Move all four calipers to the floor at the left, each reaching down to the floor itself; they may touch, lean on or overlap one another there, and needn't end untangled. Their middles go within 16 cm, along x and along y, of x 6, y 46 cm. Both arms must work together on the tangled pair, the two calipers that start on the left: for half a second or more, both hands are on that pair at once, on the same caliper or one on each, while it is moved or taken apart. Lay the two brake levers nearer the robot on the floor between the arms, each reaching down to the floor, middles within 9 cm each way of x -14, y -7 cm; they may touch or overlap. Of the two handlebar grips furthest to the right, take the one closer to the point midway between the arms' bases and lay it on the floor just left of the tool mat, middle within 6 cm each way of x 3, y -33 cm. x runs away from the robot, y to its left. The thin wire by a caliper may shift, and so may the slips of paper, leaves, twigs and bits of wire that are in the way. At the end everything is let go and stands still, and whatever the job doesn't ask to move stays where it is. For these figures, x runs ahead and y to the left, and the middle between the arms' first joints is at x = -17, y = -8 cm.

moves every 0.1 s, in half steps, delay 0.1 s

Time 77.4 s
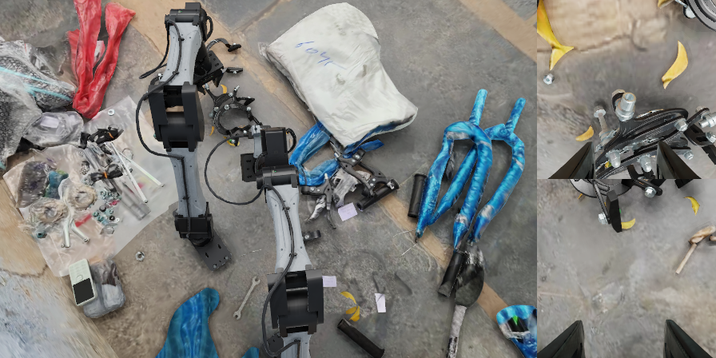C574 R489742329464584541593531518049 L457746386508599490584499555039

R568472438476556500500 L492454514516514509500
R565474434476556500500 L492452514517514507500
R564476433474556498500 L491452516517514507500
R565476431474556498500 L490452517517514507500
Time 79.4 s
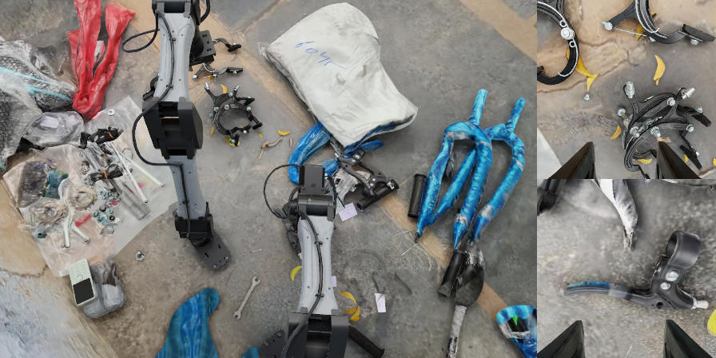C574 R522746289497600505550506414049 L453723390498600510595499530039

R520484463491514496500 L488486513509502504500
R523484462491514496500 L488484516510502503500
R523482462491516496500 L487480515512502504500
R524482460491516496500 L485476517512502504500
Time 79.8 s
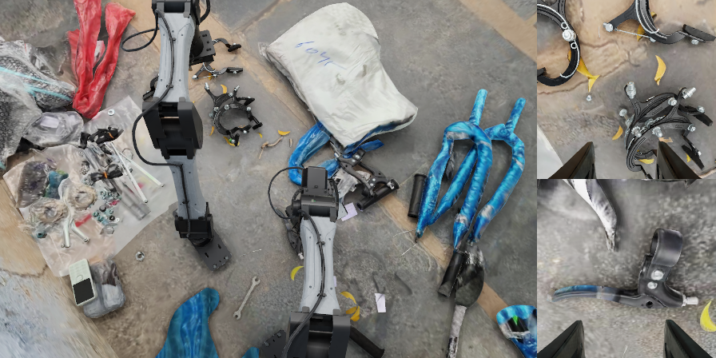C574 R523747287497600503546504411049 L453723390498600510596499529039

R523482462491516496500 L485474517514502505500
R519480467492512494500 L485476517514502505500
R517480470494508495500 L485480517512500504500
R516480472494506495500 L488482516510500503500
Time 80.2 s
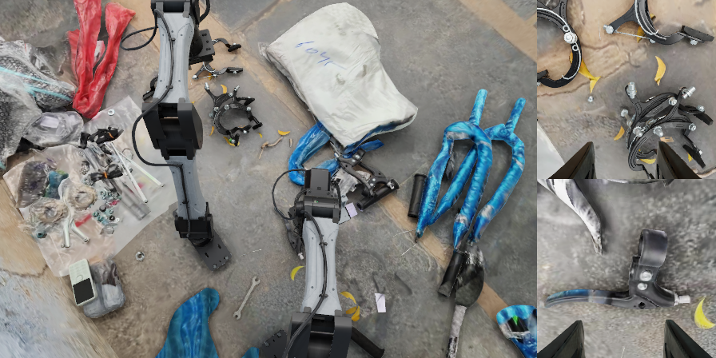C574 R524747286497600501541502409049 L453721390497599511596500528039

R514480473494506495500 L488484516510500503500
R514478473494506495500 L488484516510498503500
R514478473495506496500 L489490515508498503500
R514480478495504496500 L492490511508498503500
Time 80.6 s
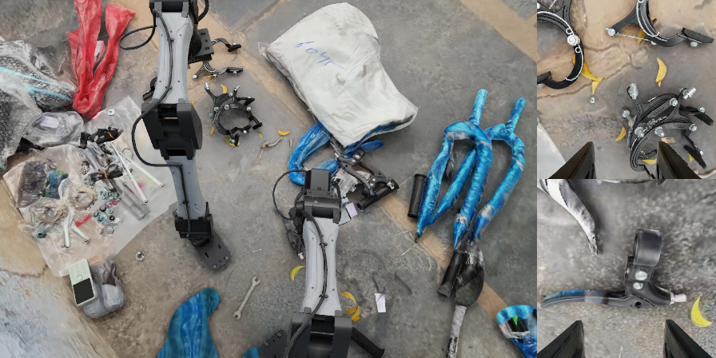C574 R525746284498600499540500408049 L452720390497599512596500528039

R508486486 L496494509506500502500
R503496492 L500498507
hold
hold
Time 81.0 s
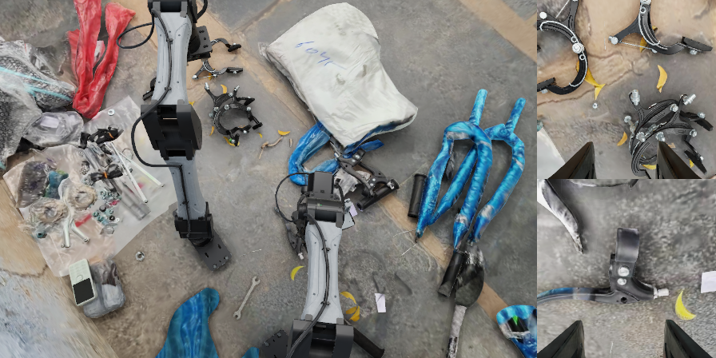C574 R526744282499600497539498408049 L451719392496599515596500528039

R499500504
R498500506
R498500506
R498500506
R500500507
R499500504
R499502504
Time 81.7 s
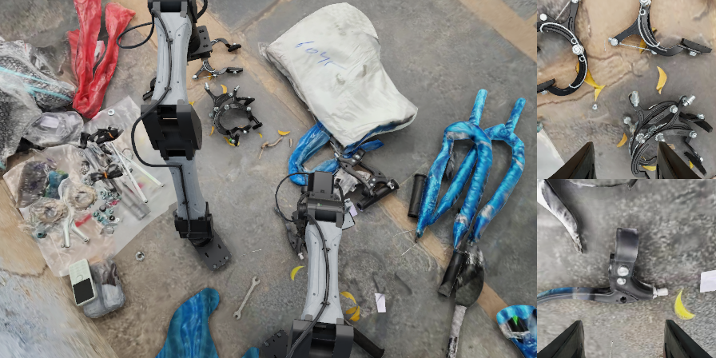C574 R527744282499600498539498408049 L451719392496599515596500528039

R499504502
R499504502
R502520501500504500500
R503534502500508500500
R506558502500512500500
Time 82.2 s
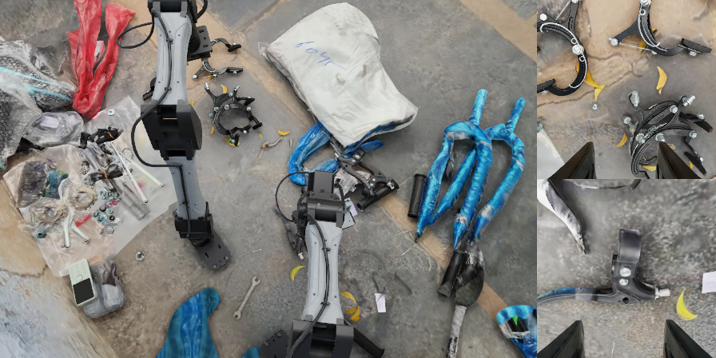C574 R527744283500600500538500408049 L451719392496599515596500528039

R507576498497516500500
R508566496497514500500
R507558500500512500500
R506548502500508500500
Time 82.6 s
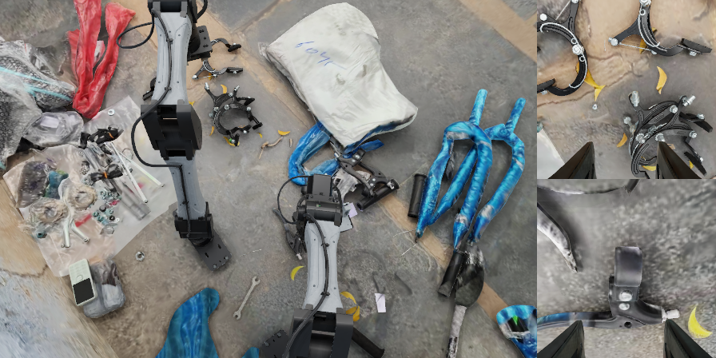C574 R527753283499600499533499406049 L451719392496599515596500528039

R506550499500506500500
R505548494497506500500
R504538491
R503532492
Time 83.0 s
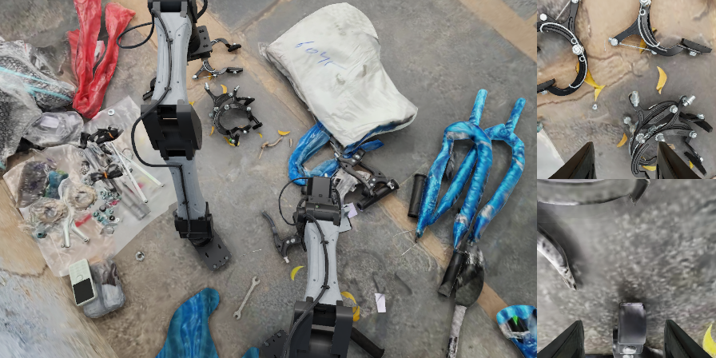C574 R527758284499600499531500405049 L451719392496599515596500528039

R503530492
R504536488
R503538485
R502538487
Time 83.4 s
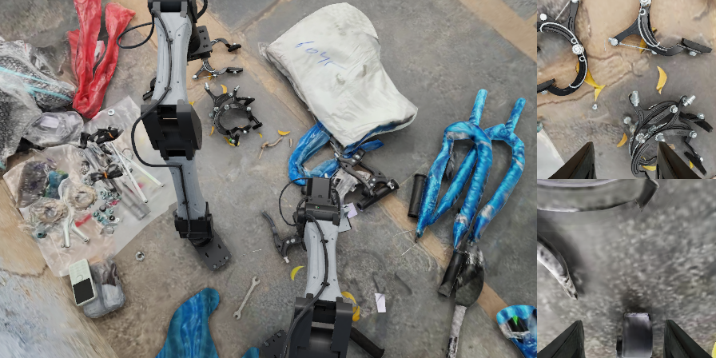C574 R527760284500600500530500405049 L451719392496599515596500528039

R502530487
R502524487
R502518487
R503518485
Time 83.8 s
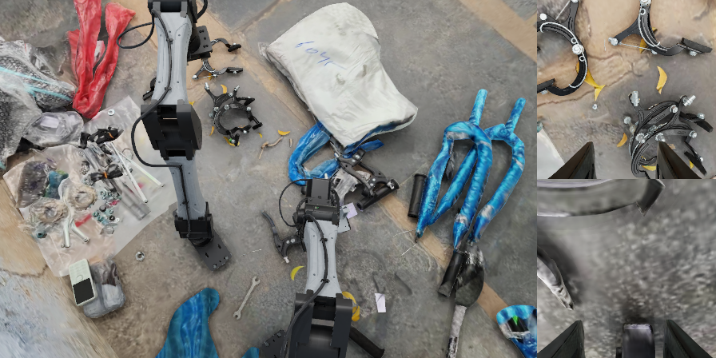C574 R527762285500600501530501405049 L451719392496599515596500528039

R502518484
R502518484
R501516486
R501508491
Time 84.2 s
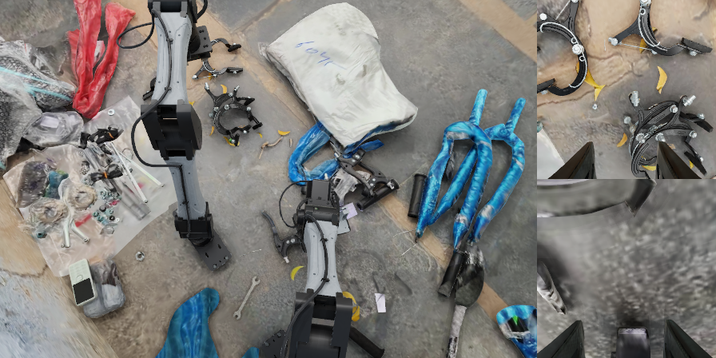C574 R528763283499600499530499405049 L451719392496599515596500528039

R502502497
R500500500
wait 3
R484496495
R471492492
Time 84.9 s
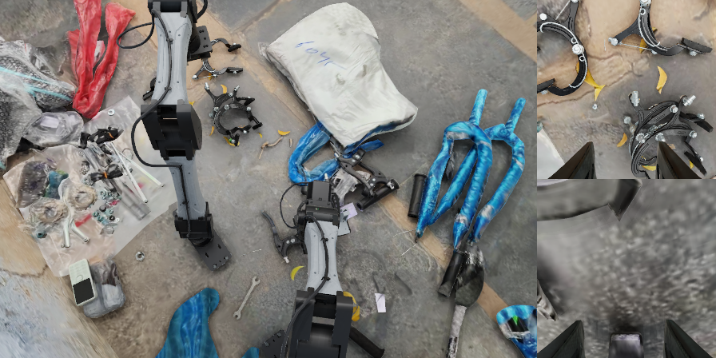C574 R528764283499600498529498404049 L451719392496599515596500528039

R465490490
R469486495
R474486498
R478486499
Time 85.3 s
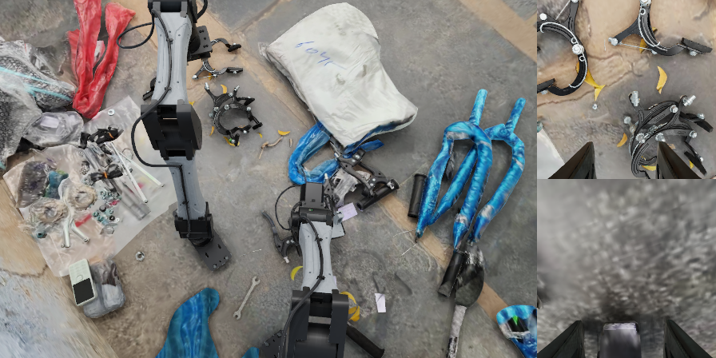C574 R524766281499600496529496404049 L451719392496599515596500528039

R477486498
R474484501507498500500
R474486501507498500500
R474486501507498500500
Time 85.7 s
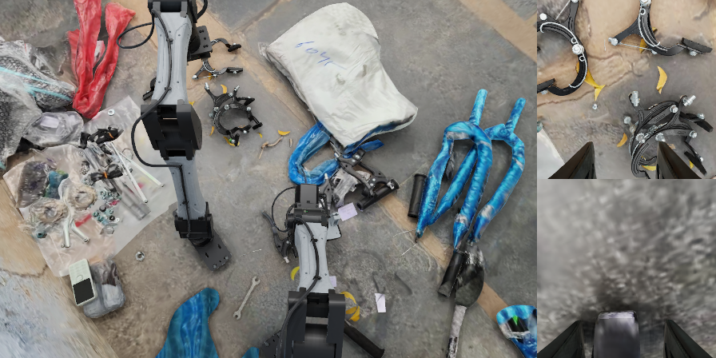C574 R522766280499600495528496404049 L451719392496599515596500528039

R477486501506498502500
R482486501
R486486502
R488486503
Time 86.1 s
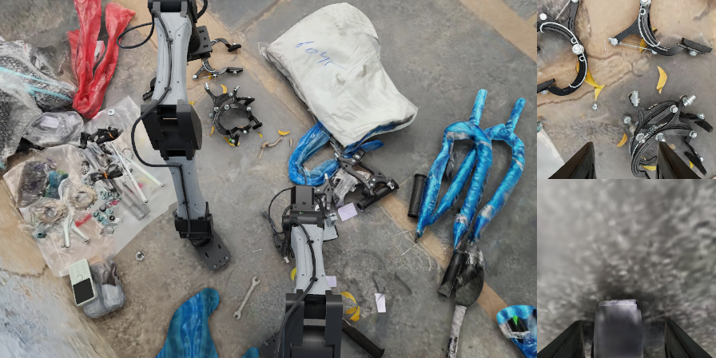C574 R520766280500600496528496404049 L451719392496599515596500528039

R488486503
R490486503
R493488502
R496492502
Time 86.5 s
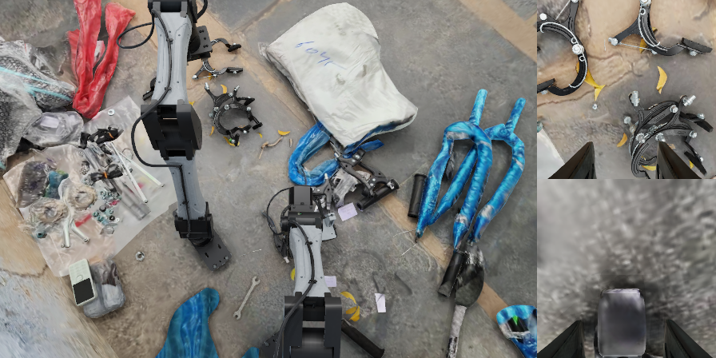C574 R519765280499600498529498404049 L451719392496599515596500528039

hold
hold
hold
hold
R501502498498500499460
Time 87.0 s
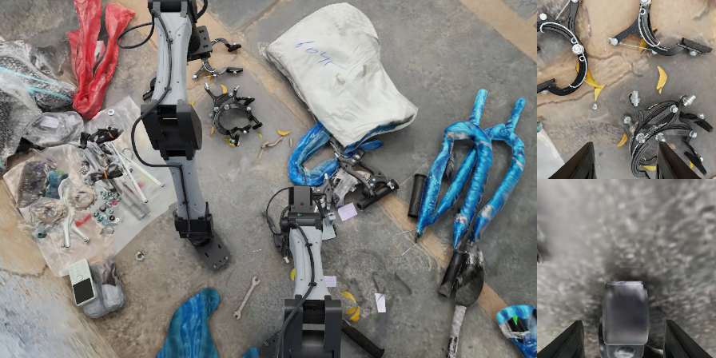C574 R519764280499600499529499404049 L451719392496599515596500528039

R500500500498500499460
R500500500498500499468
R501502498498500499477
R503500500500502497477
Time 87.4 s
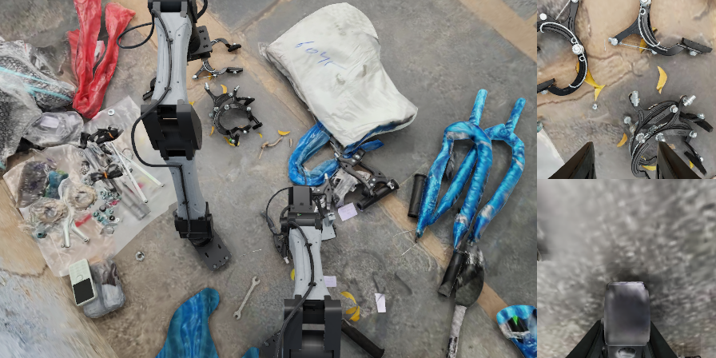C574 R519764280499600498529499404024 L451719392496599515596500528039

R503502500500502497477
R502476501
R503452502
R503430502
R504416505
